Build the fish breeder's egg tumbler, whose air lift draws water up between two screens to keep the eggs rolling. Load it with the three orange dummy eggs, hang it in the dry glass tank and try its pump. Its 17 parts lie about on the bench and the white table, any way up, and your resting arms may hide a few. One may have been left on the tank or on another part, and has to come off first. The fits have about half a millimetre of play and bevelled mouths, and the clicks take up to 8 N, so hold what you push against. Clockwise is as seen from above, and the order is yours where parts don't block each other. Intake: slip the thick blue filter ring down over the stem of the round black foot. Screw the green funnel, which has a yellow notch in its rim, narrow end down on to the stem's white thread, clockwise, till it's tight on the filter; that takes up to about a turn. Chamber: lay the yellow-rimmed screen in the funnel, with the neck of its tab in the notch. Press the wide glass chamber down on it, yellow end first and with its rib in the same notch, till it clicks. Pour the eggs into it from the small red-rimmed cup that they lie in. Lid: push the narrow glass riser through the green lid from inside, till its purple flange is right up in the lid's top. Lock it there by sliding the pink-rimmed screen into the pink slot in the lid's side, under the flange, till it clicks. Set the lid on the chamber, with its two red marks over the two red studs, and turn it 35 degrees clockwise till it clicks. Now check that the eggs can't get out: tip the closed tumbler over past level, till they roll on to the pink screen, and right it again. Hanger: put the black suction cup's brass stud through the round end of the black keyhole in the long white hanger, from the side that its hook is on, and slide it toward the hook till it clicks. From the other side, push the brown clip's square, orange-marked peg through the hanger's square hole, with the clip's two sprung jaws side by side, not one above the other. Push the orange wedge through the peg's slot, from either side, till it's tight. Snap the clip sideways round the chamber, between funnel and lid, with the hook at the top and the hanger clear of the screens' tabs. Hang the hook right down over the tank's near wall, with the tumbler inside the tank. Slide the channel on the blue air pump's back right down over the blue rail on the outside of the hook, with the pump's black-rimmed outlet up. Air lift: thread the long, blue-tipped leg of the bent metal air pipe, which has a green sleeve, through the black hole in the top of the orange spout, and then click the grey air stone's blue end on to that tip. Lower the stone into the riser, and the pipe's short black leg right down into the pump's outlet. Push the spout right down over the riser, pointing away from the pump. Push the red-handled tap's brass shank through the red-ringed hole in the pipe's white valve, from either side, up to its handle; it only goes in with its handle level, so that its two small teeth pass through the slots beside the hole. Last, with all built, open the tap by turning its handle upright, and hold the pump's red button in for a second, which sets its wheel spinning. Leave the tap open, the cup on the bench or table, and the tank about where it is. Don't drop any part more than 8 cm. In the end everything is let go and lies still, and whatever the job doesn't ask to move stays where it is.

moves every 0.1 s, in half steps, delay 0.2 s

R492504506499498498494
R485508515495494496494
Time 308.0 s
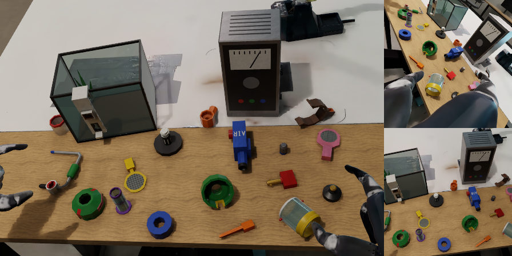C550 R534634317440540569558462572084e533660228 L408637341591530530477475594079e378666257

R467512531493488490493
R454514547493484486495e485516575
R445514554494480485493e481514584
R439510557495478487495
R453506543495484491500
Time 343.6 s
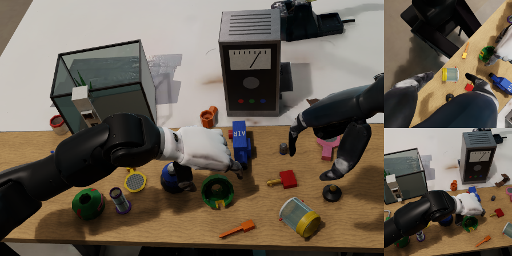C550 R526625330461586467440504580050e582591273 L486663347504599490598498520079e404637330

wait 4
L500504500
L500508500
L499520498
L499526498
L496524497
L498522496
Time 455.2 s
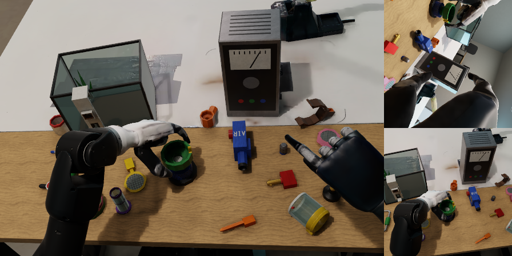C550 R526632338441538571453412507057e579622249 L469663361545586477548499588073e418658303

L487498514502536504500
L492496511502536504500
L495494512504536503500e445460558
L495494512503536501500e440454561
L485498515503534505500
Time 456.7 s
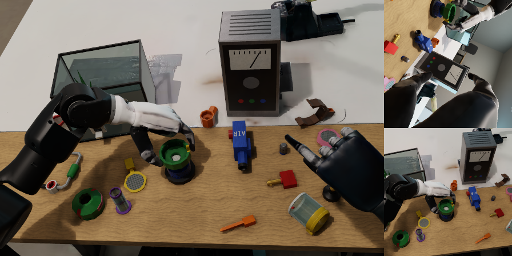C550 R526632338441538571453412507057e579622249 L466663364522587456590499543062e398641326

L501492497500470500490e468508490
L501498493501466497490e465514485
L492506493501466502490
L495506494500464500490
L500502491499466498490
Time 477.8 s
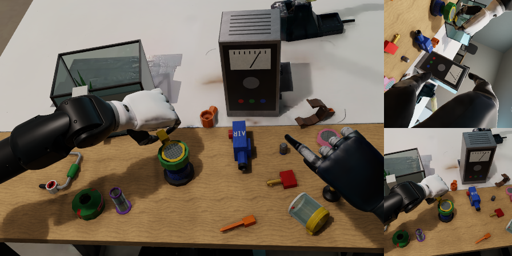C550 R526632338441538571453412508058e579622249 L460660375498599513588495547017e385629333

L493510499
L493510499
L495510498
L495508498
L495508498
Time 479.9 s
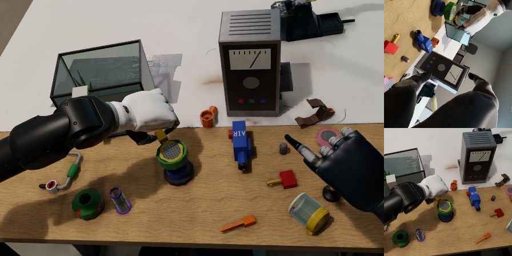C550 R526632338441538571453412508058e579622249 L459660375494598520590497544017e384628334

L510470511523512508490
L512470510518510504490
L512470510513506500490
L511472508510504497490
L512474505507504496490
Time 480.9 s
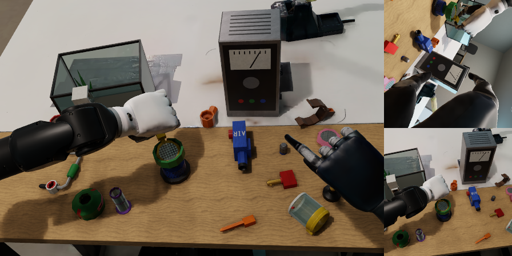C550 R526632338441538571453412508058e579622249 L459658377487593534593499536017e384626335

L504492500
L504498498
L503498501
hold
hold
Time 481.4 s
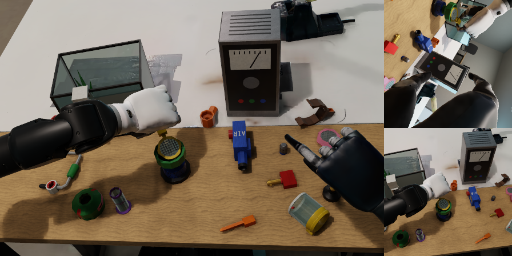C550 R526632338441538571453412508058e579622249 L460656377489593536593497536017e384625335

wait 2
L497502499498498501490
L495504498497496499490
L495506496497494499490
L494508492497494499490
L499510489
L501512486
L501514488494500501490
L500516491490500498490
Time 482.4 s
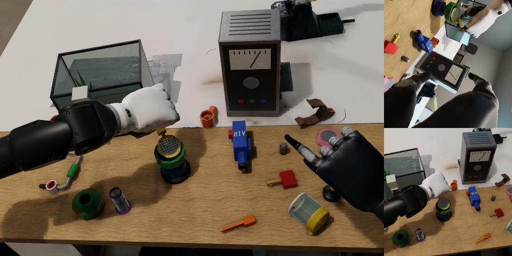C550 R526632338441538571453412508058e579622249 L460656377489593536592496539017e384626335

L499518494485500497490
L496520497481500494490
L496520500481500494490
L494520501481500494490
L494520501481500494490
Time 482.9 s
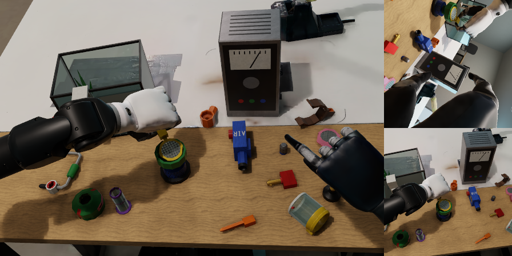C550 R526632338441538571453412508058e579622249 L460658376493597525592496539017e384626335

L494520501483498493490
L495518498486498496490
L495516498487500498490
L495514496493500499490
L495512496
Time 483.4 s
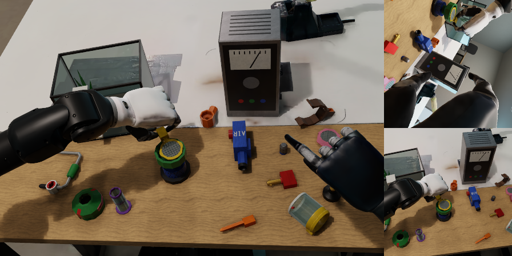C550 R526632338441538571453412508058e579622249 L460660377499599513592496540017e384626335

L495510496
L495510496
L497510495
L497510495
L497508495
L498508496
L498506496
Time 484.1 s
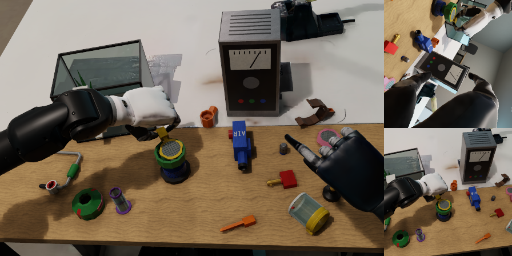C550 R526632338441538571453412508058e579622249 L460660377499599513591495540017e384626334

L496506497
L496506497
L499506498
L499506498
L497504499
L497504499
L497504499
L497504499
L497504499
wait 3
L501496502504502503490
L499494503509502504490
L499488503516504510490
L502486504519504510490
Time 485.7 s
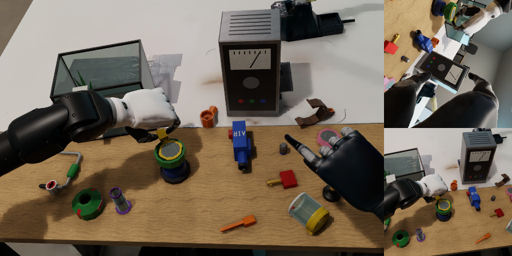C550 R526632338441538571453412508059e579622249 L460661377498599515592496539017e384627334

L505478504521504509490
L511464508523506506490
L512462510524506503490
L510462511524506503490
L511468508519504501490
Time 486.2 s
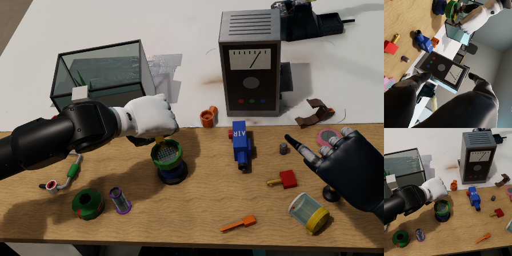C550 R526632338441538571453412508059e579622249 L458662376486595529593502536017e384626334

L511472508512502498490
L513478507507502496490
L512480505504502495490
L512482505503502494490
L510484506501500493490
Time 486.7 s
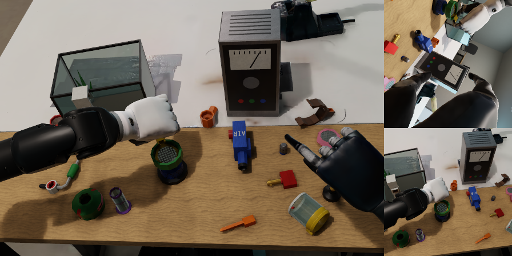C550 R526632338441538571453412508059e579622249 L458661376484592535594503534017e384626335

L510484506499500494490
L508482507498500492490
L508482507500500491490
L510484506498502492490
L510484506498502492490
L511484508498500492490
L513484507498500492490
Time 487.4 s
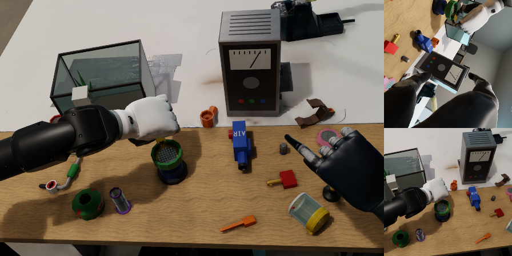C550 R526632338441538571453412508059e579622249 L458662376486594531594503535017e384626335

L514484506500502491490
L513484507500502491490
L510484506498500492490
L510486506498500492490
L510488506498502492490
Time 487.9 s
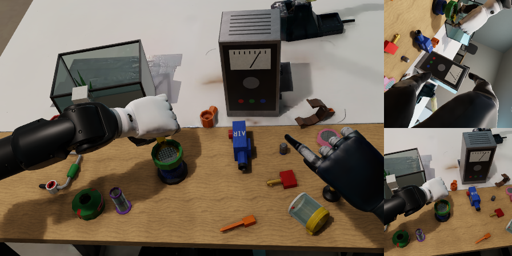C550 R526632338441538571453412508059e579622249 L458663376488596527594502535017e384626335

L510488506499502494490
L507488505
L507486505
L509486504502500495490
L509484504502500495490
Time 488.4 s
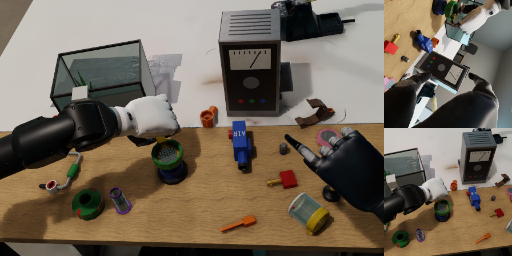C550 R526632338441538571453412508059e579622249 L458664376489596524594502535017e384626335

L509484504502500495490
L507486505
L506488503
L506488503
L505492502
L503496501
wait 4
L500500500499500498490
L500502500496500497490
L502508499492500497490
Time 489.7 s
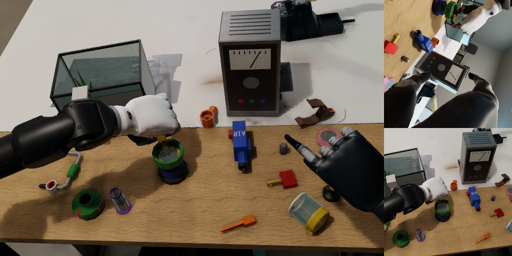C550 R526632338441538571453412508059e579622249 L459663377491597524594500534017e384626335

L501514497490500498490
L499512498492502497490
L501508497
L499506498
L499504498
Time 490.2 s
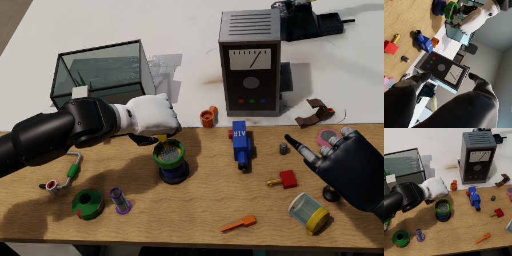C550 R526632338441538571453412508059e579622249 L459664377493598520594500534017e384626335

hold
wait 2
L500502500497500499517
L500502500498500501517
L500500500500500500510
hold
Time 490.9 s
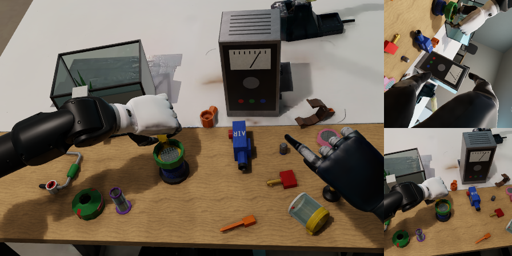C550 R526632338441538571453412508059e579622249 L459664377494598519594500534023e384626335

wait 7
R502498495 L502492499
R502494487 L501484497
R505490475 L507466492499500498500
R507486467 L515448490497500495500
R510486463 L536446483493500488508
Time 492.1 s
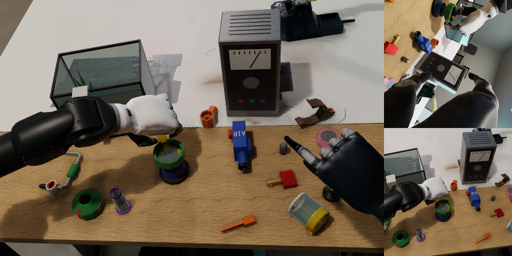C550 R526631335441537571453412507059e579621247 L460663375494598517594500534024e385626335

R510486463 L551452477489500483508
R509492475 L542472480491500487505
R507496483 L548482475488500486508
R505496488 L556486468484498482508
R504494491 L556490468486500482505
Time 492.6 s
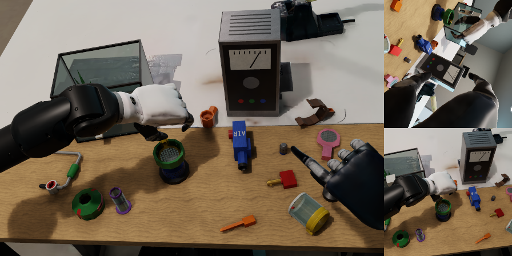C550 R527629329441538571453412508059e581616241 L469654371505599509594492535032e389625336

R503496496 L557494467484500483509
L562498463481498481508
L555498467484498482505
L556502464482498482509
L559506462480494479509
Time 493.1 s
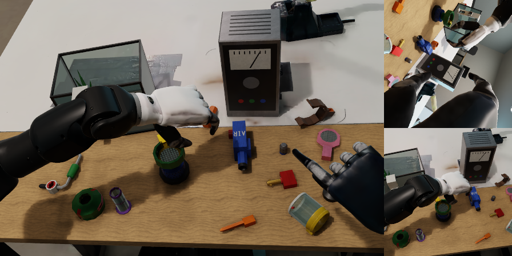C550 R527628327441538571453412508059e582616240 L483651363520598497592483536039e397630335

Re496508493 L557506463481496481506
Re496508493 L558510460479496482510
L561510461478492480509
R498506496 L556512461480494483505
L556518459478494484509
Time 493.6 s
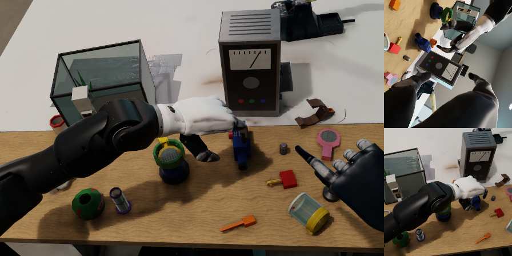C550 R528627328441537572453412507059e581616239 L497652355536592484586474544052e407637330

L558520460477492483509e551546451
L550520462480492483505e546544451
L551526460478492484506
L552532461478490484506
L548532466480490488500
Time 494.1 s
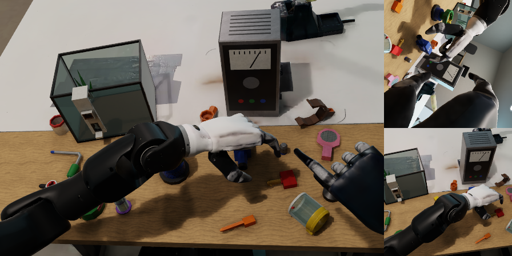C550 R527628327441538572453412508059e581616239 L510655346549582472579471553059e417645321

L538532469484492490500
L531530477486494491500
L524528481488494495500
L520524483491494496500
L517516484493496495500e517512473
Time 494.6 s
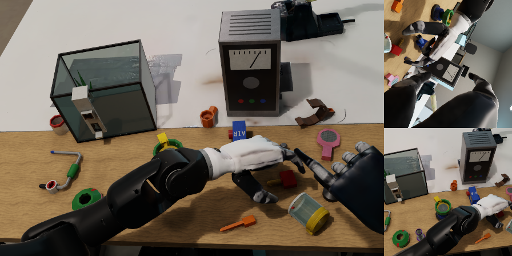C550 R527627327441538572453412508059e581616239 L519662340558574465573471562061e424650312

L511514490494496497500
L510514493495498498500
L508514494495498498500
L508512494
L509512491496498497500
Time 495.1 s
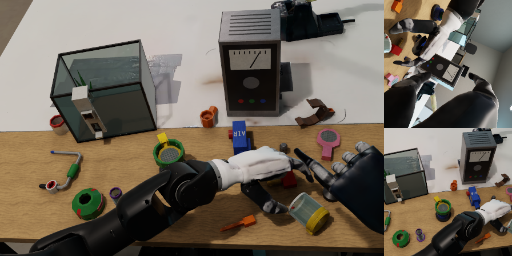C550 R527627327441538572453412508059e581616239 L522665337561571463571472565061e427652308

L507512492496498497500
L503510494
L501506497
hold
hold
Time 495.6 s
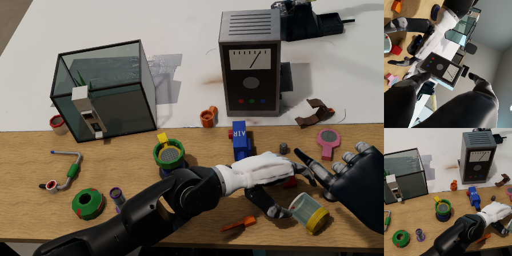C550 R527627327441538572453412508059e581616239 L523667336562569463570473566061e428653306

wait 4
L502504499
L505506497
L508514494500504500500
L511518492500506500500
L508516494
L508510494498504501500
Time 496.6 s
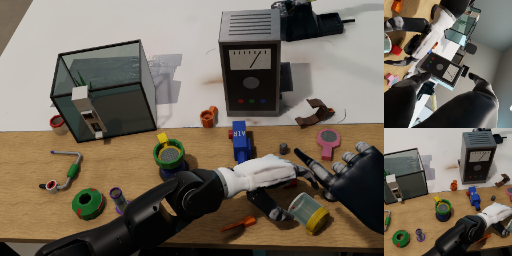C550 R527627327441538572453412508059e581616239 L525670335562569462571473565061e429653306

L508508494e499490516
L509510495500504500500e499488519
L505510502503506501500
L503510505
L502508504
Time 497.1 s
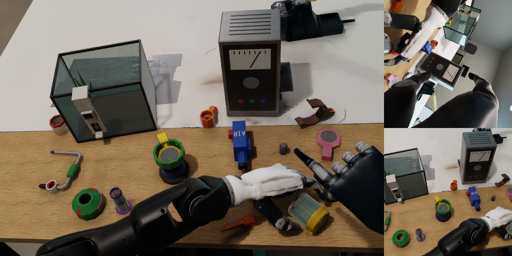C550 R527627327441538572453412508059e581616239 L527673333561568458573473563061e430652307

hold
hold
L501498502502502499460
L501498502502502499460
L501498502500500500460
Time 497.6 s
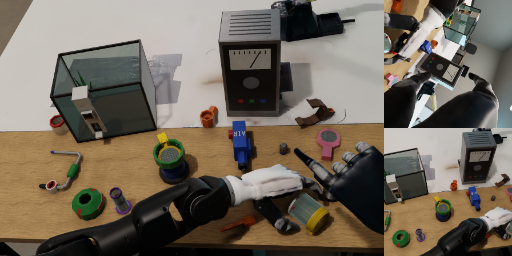C550 R527627327441538572453412508059e581616239 L527674333560568458574473562048e430652307

L501498502500500500460
L500498500500500500460
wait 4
L500492500
L500482500
L493464499503502501490
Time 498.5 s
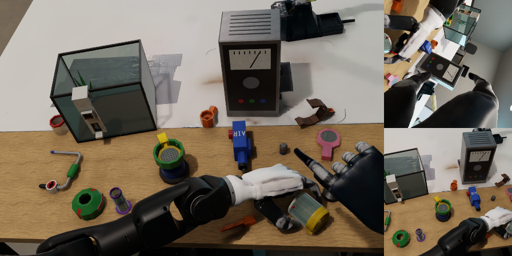C550 R527627327441538572453412508059e581616239 L527674333560568458573473562048e429651308

L486450503507504501490
L461454512517506502490
L440464516523508506490
L449484515519506506490
L445492515522506507490
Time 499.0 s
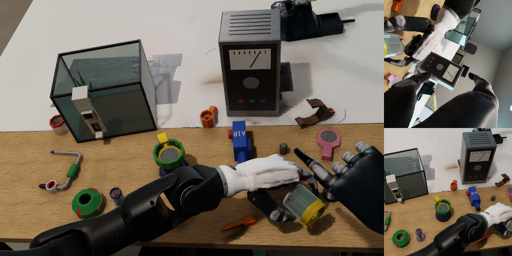C550 R527627327441538572453412508059e581616239 L521664333557572461577470557048e424651311

L435492514529510507490
L446494513524510508490
L440500516525510509490
L433496515534512509490
L429494515540514511490
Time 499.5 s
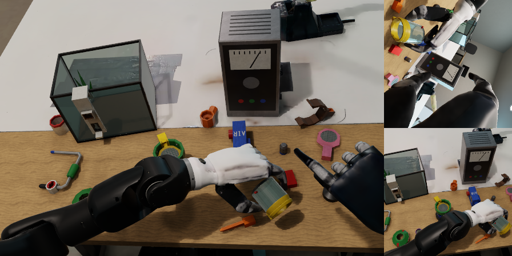C550 R527627327441538572453412508059e581616239 L508663336550582472582465545048e411650317

L431498518538514512490
L436496516538514512490
L440496516538514512490
L445498515538514512490
L449498515538514512490
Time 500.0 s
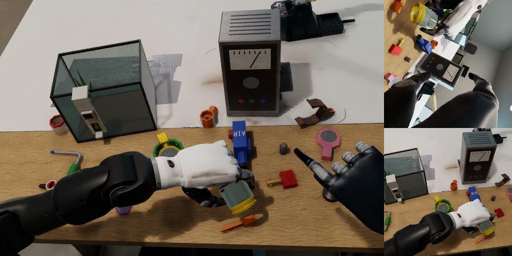C550 R527627327441538572453412508059e581616239 L493662339540592494590462522048e397646322

L455500513538516512490
L458500511537516510490
L464500510537516510490
L466502509537514510490
L472504508537514510490
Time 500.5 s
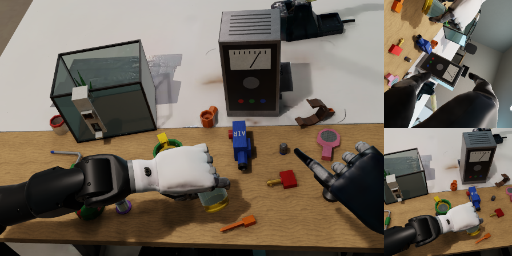C550 R527627327441538572453412508059e581616239 L483663342533593517594467500048e387641325

L476506506537516510490
L482506505538516512490
L485506506536516513490
L493508504535516511490e492472520
L497510504537516510490e497472520
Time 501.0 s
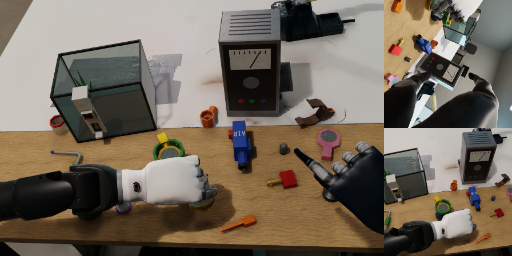C550 R527627327441538572453412508059e581616239 L477664345527585544596481477048e381637327

L504508503531514508490
L508506503523510506490
L511506503521510505490
L512506501518508504490
L512506498514506504490
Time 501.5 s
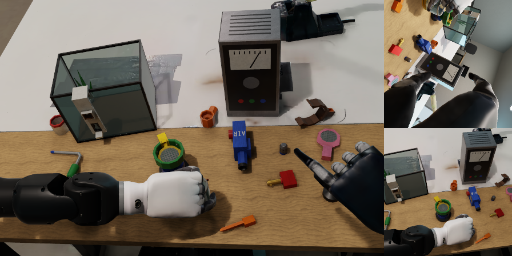C550 R527627327441538572453412508059e581616239 L477667346527574561593495464048e382633330

L508504498508504503490e510490511
L506500499e507488510
L504496503
L500496504
L500498504
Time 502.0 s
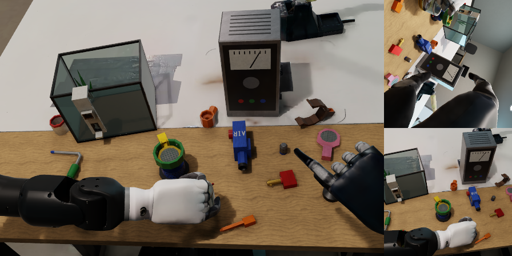C550 R527627327441538572453412508059e581616239 L479668345528571565592499460048e384632331

hold
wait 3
L500502500
L500504500
L500512500
L499516498
